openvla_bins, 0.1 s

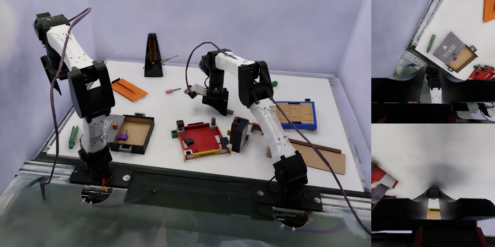R 157 -53 1404, 1 78 63, 14 -62 77, 25. L -398 -119 1119, -20 47 86, 88 -30 37, 40. Camera 863, 0 -77 -63

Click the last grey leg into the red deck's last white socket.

128 122 123 130 129 128 28 128 128 128 128 128 128 113
